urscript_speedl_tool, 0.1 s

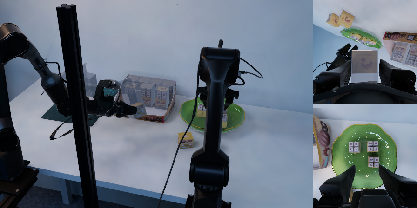R 216 711 1162, 5 94 33, 98 1 -20, 61. L -91 665 1063, 84 36 41, -53 35 77, 47. Camera 803, 0 52 86, 100 0 0

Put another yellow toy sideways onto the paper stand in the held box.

speedl(in_tool([0.013, 0.030, 0.022, 0.00, 0.00, 0.00]), a=5) # right
rq_move(96) # right
speedl(in_tool([0.007, -0.008, 0.004, 0.04, 0.02, -0.19]), a=5) # left
rq_move(161) # left
